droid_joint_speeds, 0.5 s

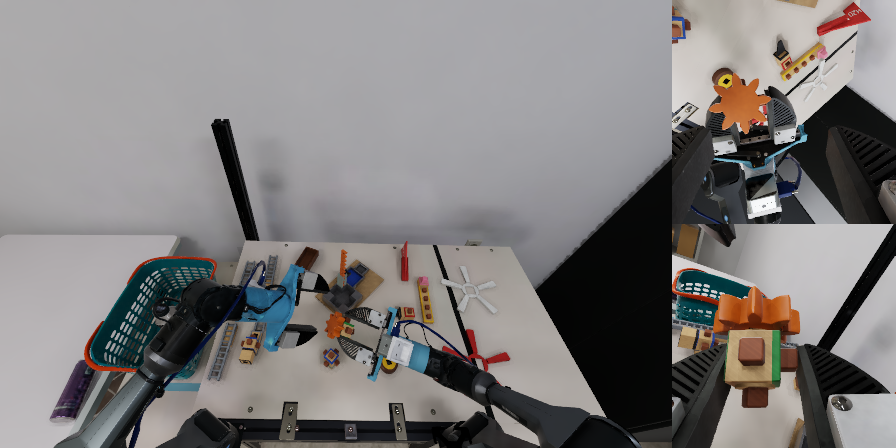R joints 28 69 -16 -47 -56 4, 200 -4 209, 39 92 -3, 84 -34 41, 43. L joints -31 62 -73 -25 67 -87, 197 61 299, 32 -65 -69, 74 -28 60, 76. Camera -87 36 853, 70 -2 -71, 1 -100 3

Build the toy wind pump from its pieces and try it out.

[0.05, 0.00, -0.06, -0.03, 0.15, -0.04, 1.00, 0.47, -0.18, 0.18, 0.02, -0.08, 0.41, 0.20]
